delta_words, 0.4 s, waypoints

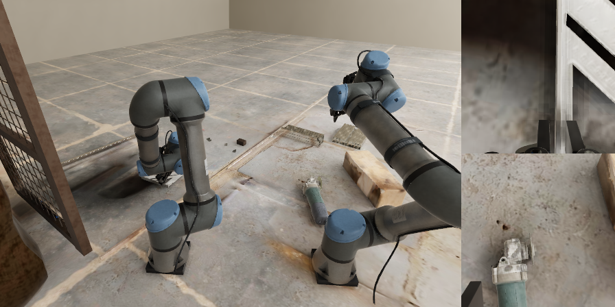R 463 472 1046, 4 88 48, 100 -1 -8, 87. L -352 872 1179, -38 91 17, 44 2 90, 12. Camera 900, 0 51 86, 100 0 0

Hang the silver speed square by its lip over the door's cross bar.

R right 0 open 1 L up 1 away 1 tipaway 0 close 11
